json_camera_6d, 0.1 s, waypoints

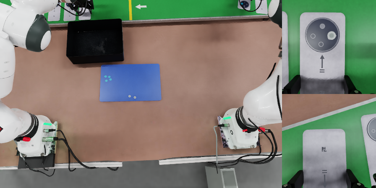R 643 -595 1167, 5 11 99, 97 22 -7, 73. L -352 -511 1184, -3 20 98, 100 -6 4, 73. Camera 1029, 0 -31 -95
{"right": {"position": [0.643, -0.595, 1.167], "rotation": [0.226, -0.969, 0.097, 0.973, 0.220, -0.069], "gripper": 0.073}, "left": {"position": [-0.352, -0.511, 1.184], "rotation": [-0.064, -0.978, 0.200, 0.998, -0.057, 0.039], "gripper": 0.073}}

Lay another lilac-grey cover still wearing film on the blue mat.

{"right": {"position": [0.643, -0.596, 1.168], "rotation": [0.240, -0.966, 0.099, 0.970, 0.234, -0.070], "gripper": 0.060}, "left": {"position": [-0.346, -0.515, 1.188], "rotation": [-0.062, -0.982, 0.177, 0.998, -0.058, 0.028], "gripper": 0.060}}
